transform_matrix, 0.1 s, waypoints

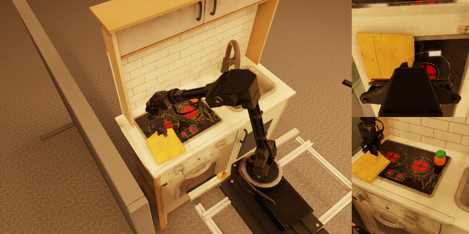R 300 163 98, 0 0 -100, 100 -1 0, 9. Camera -172 385 853, 52 -31 -79, -52 -86 0
matrix: 0.011 1.000 0.000 0.300 1.000 -0.011 -0.004 0.163 -0.004 0.000 -1.000 0.098; gripper: 0.009

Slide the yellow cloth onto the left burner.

matrix: 0.019 1.000 0.012 0.310 1.000 -0.020 0.008 0.157 0.009 0.011 -1.000 0.097; gripper: 0.000
